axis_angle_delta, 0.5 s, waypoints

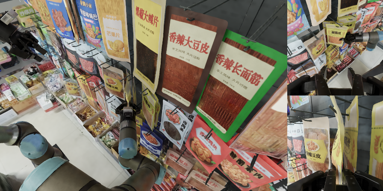R 472 84 1131, 68 71 -16, 71 -70 -5, 11. L 243 346 1419, 44 -40 -80, -67 -74 0, 50. Camera 93 -370 1816, 50 45 -73, 67 -74 1

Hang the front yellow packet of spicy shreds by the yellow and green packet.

right position: 3.4 -0.2 -0.3; rotation: -0.12 -0.99 0.10 5.5; gripper: 0.0
left position: 0.0 0.0 0.0; rotation: -0.53 0.41 0.74 0.1; gripper: 5.0
